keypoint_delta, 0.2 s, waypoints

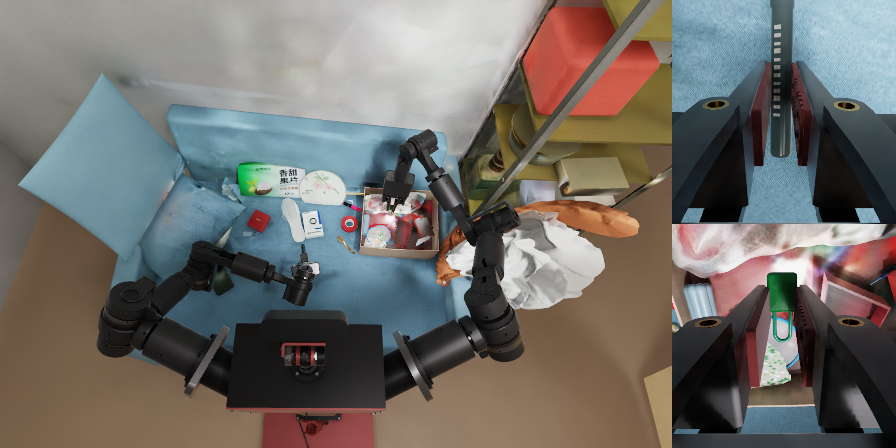R 234 1291 737, 1 100 4, 98 0 -18, 15. L -92 1446 555, -6 91 41, 99 -1 17, 12. Camera 1491, 2 89 46, 100 -2 0

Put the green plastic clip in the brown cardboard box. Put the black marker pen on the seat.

R500512500508500497493500500 L500505500488499497511499501
